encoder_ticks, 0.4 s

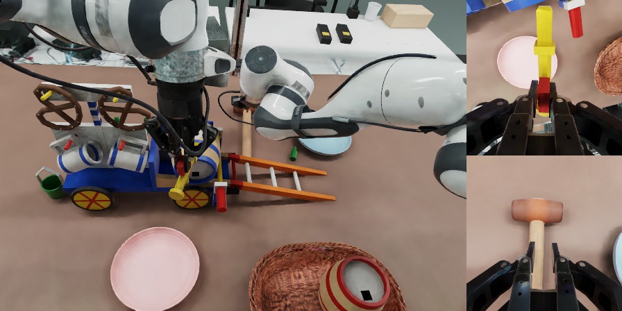R joints 58 58 -25 -68 -13 139 62, 664 -18 91, 51 -15 -85, -9 -99 12, 23. L joints 0 -18 -42 -131 -21 107 -13, 271 197 287, -23 -1 -97, -30 -95 8, 12. Camera -107 182 745, 65 -14 -75, -9 -99 10
2709,2712,1768,1275,1897,3630,2751,23,2043,1842,1567,555,1805,3267,1896,12

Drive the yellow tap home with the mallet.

2685,2800,1771,1374,1908,3628,2779,23,2003,1780,1537,435,1741,3352,1805,0
